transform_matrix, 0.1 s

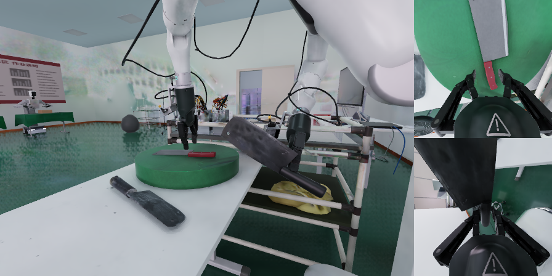R 3 166 111, -11 86 -49, 30 -45 -84, 31. L 425 97 125, 6 -18 -98, 15 -97 18, 65. Camera -98 709 306, 57 -80 -19, -82 -58 -2
right matrix: 0.948 0.299 -0.107 0.003 0.238 -0.446 0.863 0.166 0.210 -0.844 -0.494 0.111; gripper: 0.031
left matrix: 0.986 0.152 0.061 0.425 0.161 -0.971 -0.177 0.097 0.033 0.184 -0.982 0.125; gripper: 0.065

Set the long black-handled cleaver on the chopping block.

right matrix: 0.948 0.299 -0.107 0.003 0.238 -0.446 0.863 0.166 0.210 -0.843 -0.495 0.111; gripper: 0.000
left matrix: 0.999 0.004 0.052 0.426 0.013 -0.987 -0.163 0.112 0.050 0.164 -0.985 0.128; gripper: 0.066
